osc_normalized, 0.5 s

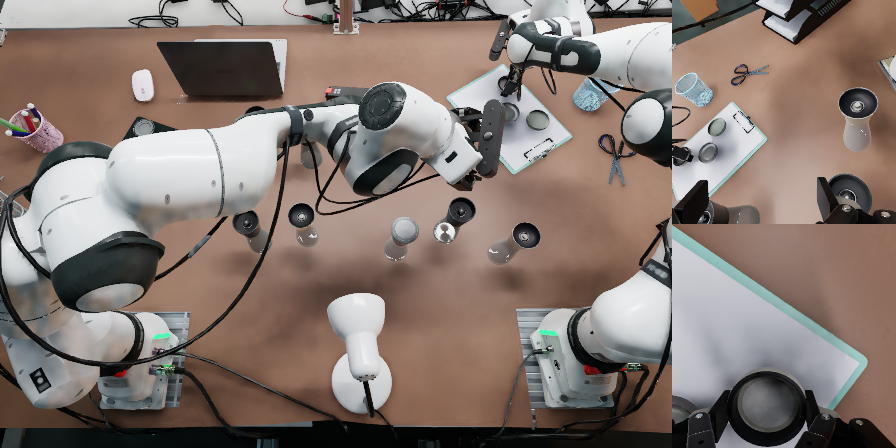R 731 -481 19, 0 0 -100, 91 -42 0, 65. L 339 -257 316, 17 -65 -74, -93 14 -33, 89. Camera -44 18 1044, 32 2 -95, -1 -100 -2

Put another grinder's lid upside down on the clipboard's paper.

[0.001, 0.002, 0.006, -0.004, 0.000, -0.004, -0.69, 0.005, 0.003, -0.001, 0.000, 0.000, 0.000, -0.99]
